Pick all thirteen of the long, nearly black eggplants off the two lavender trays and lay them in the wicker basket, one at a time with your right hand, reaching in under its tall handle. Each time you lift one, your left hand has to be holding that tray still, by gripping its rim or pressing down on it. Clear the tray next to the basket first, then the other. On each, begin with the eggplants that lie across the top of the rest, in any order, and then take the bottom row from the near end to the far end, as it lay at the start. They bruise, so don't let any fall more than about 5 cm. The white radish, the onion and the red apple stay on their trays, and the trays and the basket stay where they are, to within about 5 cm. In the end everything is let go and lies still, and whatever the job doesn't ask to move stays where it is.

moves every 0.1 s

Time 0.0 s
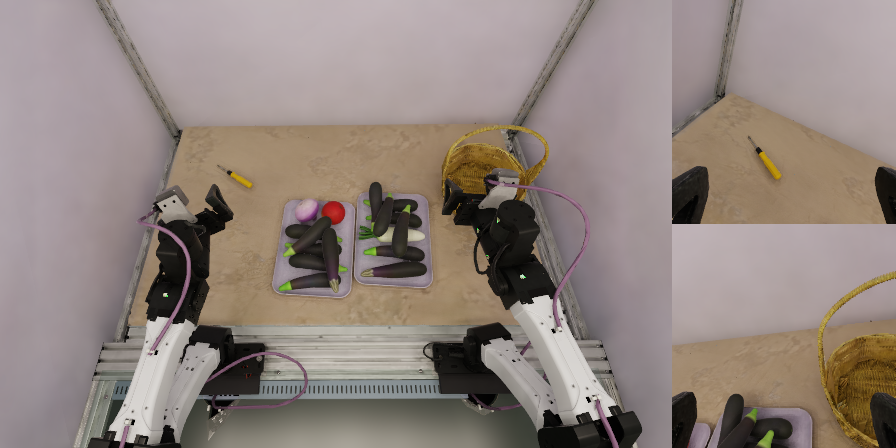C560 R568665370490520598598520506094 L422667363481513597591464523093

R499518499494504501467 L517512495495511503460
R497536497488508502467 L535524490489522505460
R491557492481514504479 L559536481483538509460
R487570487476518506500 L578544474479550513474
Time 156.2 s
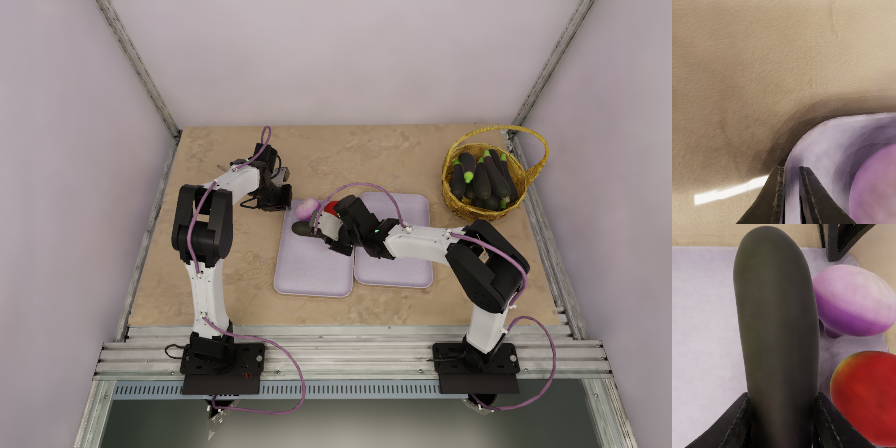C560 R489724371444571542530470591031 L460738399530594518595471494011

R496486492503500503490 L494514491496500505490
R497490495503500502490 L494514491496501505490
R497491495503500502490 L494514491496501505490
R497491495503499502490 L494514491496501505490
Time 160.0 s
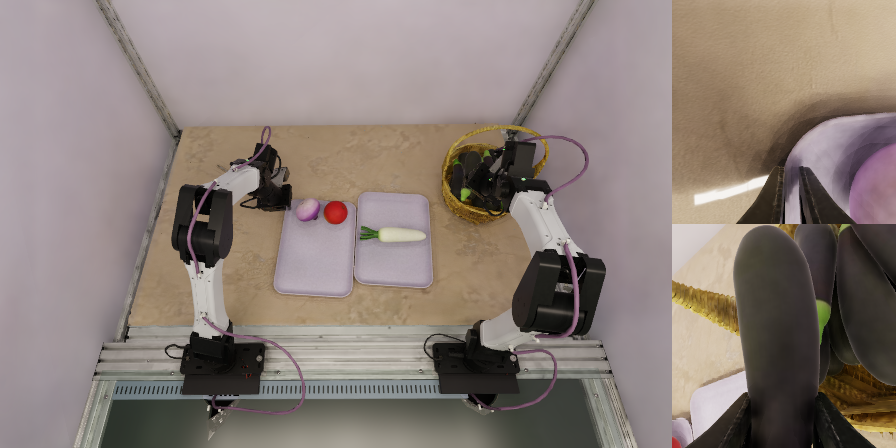C560 R587701399485574565580547464031 L460738399530594518595471494011

R526518536488500509490 L494514491496500505490
R519516528493499505490 L494514491496500505490
R515512526497498502490 L494514491496500505490
R510512516498498501490 L494514491496501505490
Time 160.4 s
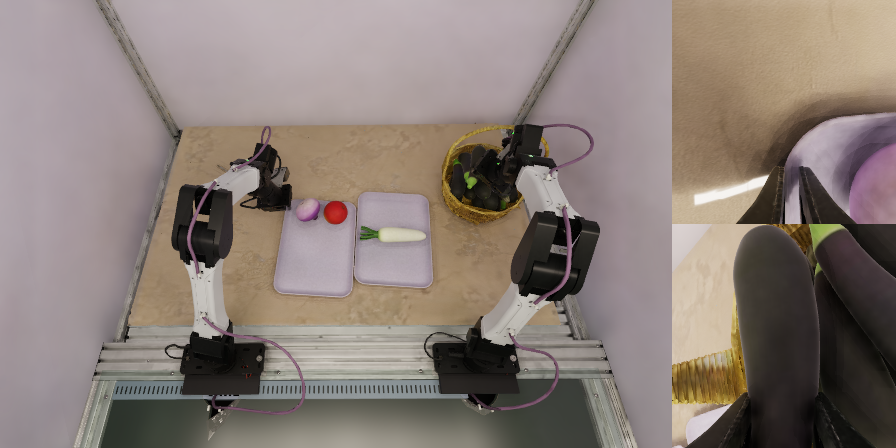C560 R593707409483578560577549458031 L460738399530594518595471494011

R506514507 L494515491496501505490
R504510501 L494514491496501505490
R503506501 L494514491496500505490
R502507500 L494514491496500505490
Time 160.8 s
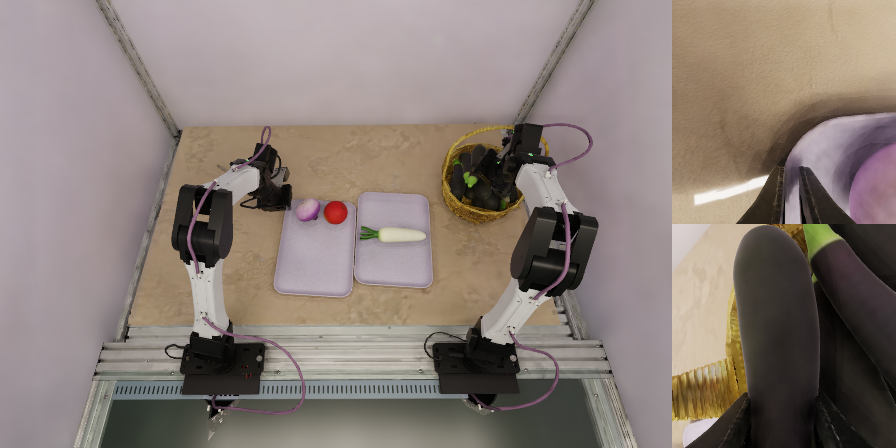C560 R594708411483578560577549458031 L460738399530594518595471494011

R502508499 L494514491496500505490
R502508498 L494514491496501505490
R501508498 L494514491496501505490
R500507498 L494514491496501505490
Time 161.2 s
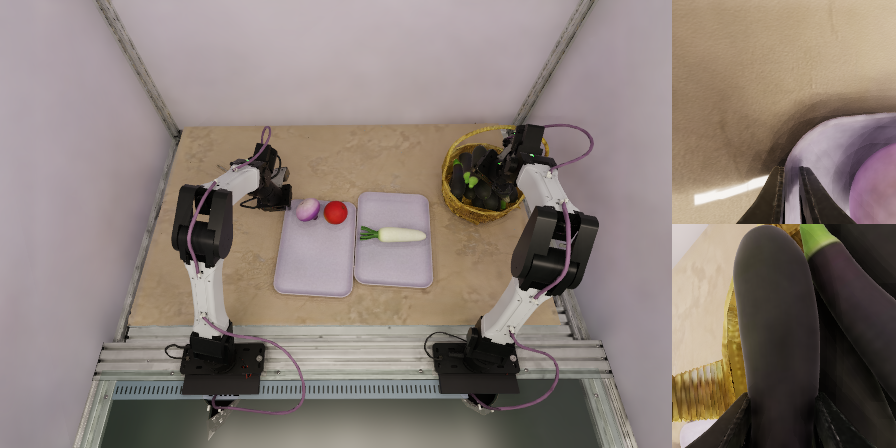C560 R595709411482578560577549459031 L460738399530594518595471494011

R499504499 L494514491496500505490
R499502499 L494514491496500505490
L494514491496500505490
L494514491496501505490
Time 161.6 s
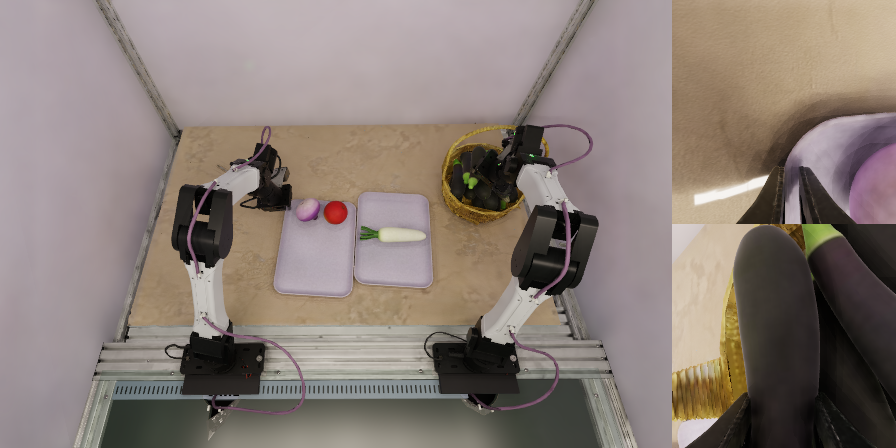C560 R595709411482578560578549460031 L460738399530594518595471494011

L494514491496501505490
L494514491496501505490
R500500500499501500519 L499488501502501501514
R500498500500501500519 L505462511507501498512
R502487493500500500518 L503457507505501499511
R506477485499500499500 L503451504504501498500
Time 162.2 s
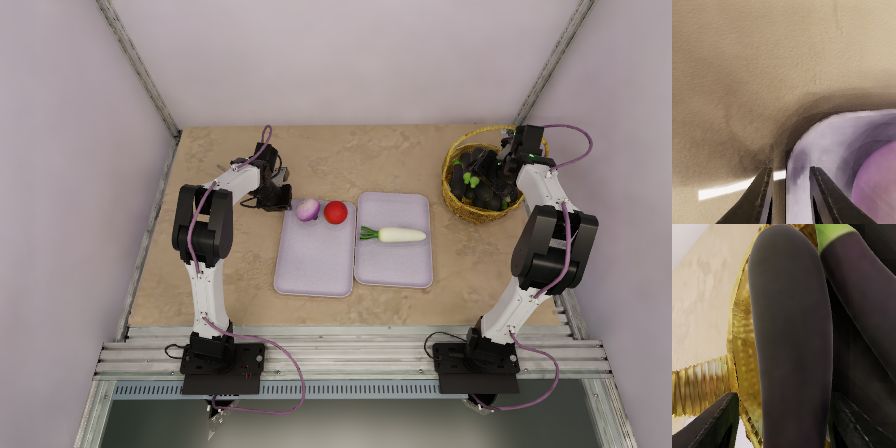C560 R594709411479577560577551462048 L459737399528595517596473494023

R509468475498501498500 L500441501504501499500
R513458467498503497500 L497434495503501499500
R512452469506507493500 L494424493503502499500
R509450475513509490500 L493418492503502499500
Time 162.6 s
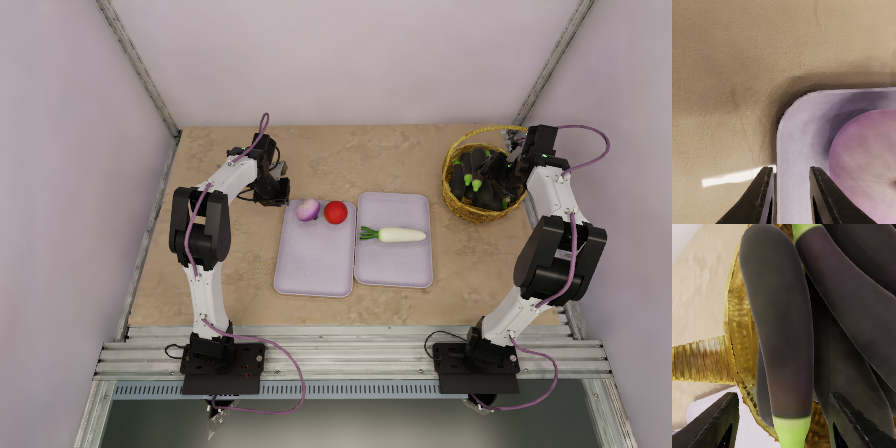C560 R597702403482578559577549459048 L459727397526595514596474495023

R505465462511511483500 L496430499506502498500
R506481450507514479500 L498445504508502498500
R507496441498512469500 L498462504507502498500
R508503437490509462500 L498470504507502498500
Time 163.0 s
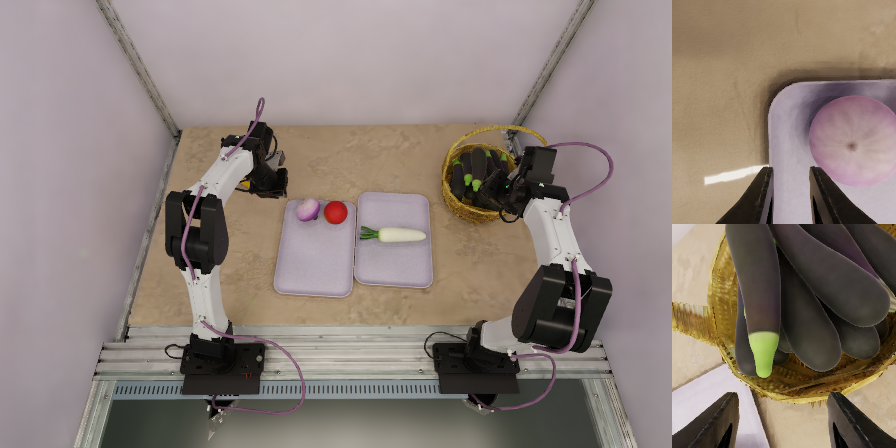C560 R596699388498578563581539455048 L458719397526595515597474495023

R509504448488506461500 L498470505507502497500
R509509453486504462500 L499470506508502497500
R504506470490502475500 L499470506508502497500
R498500485495500486500 L499470506508502497500
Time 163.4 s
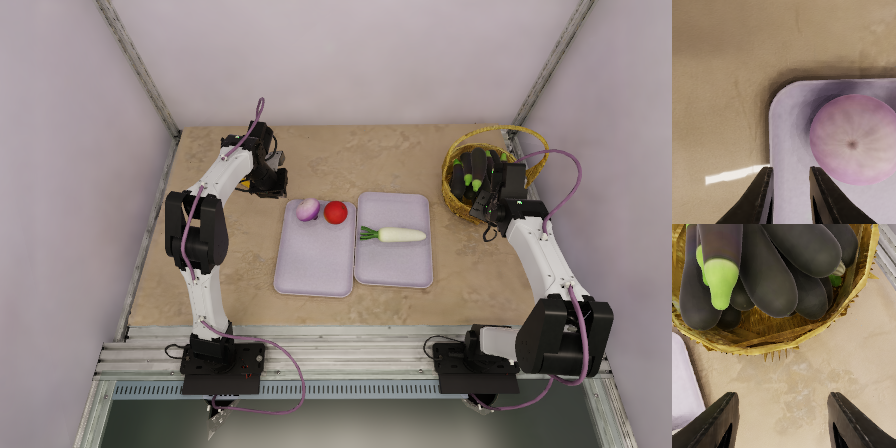C560 R594703375523581554588506453048 L458718397526595516597475494023

R500493495499501493500 L499471505507501497500
R502491497501501496500 L500475505506501497500
R503491497501501496500 L502486502503501498500
R503491497501501496500 L503498499
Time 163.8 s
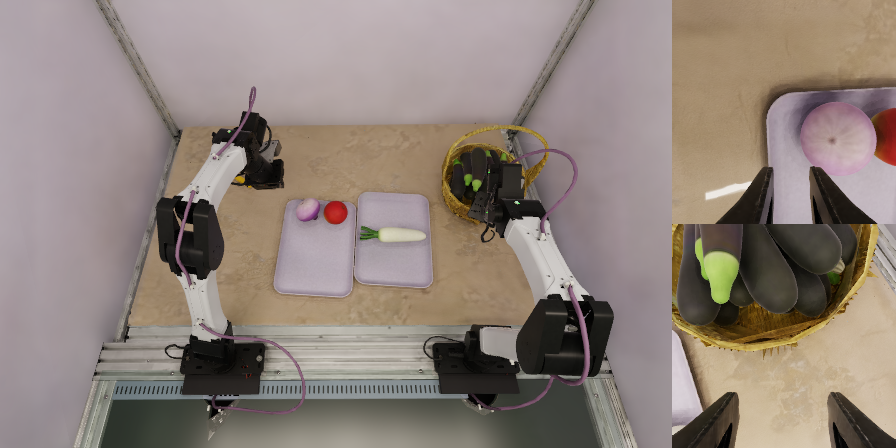C560 R593703375524581553589504454048 L457710399528593523596473491023

R503491498501501496500 L502507497
R503491497501501496500 L502508498
R503491498501501497500 L501507499
R502491499502501498500 L501507499
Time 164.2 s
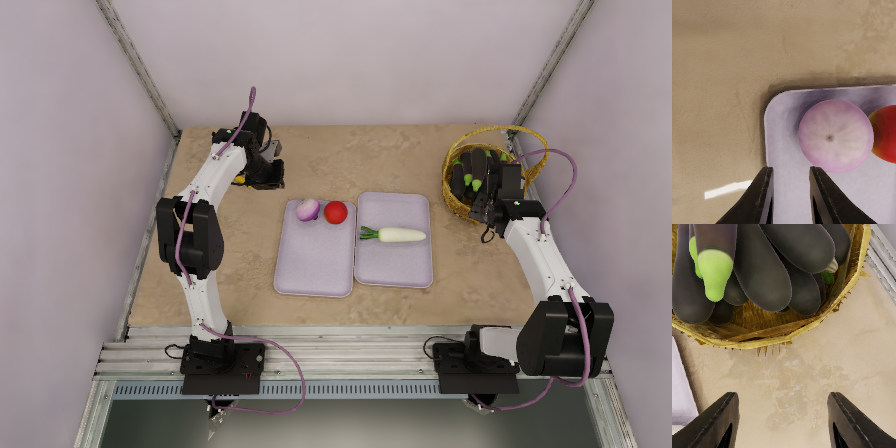C560 R594702374526581553588502453048 L458709399529593522596473491023

R501493501 L501507499
R500494502 L501507500
R499496503 L501507500
R500497503 L501507500
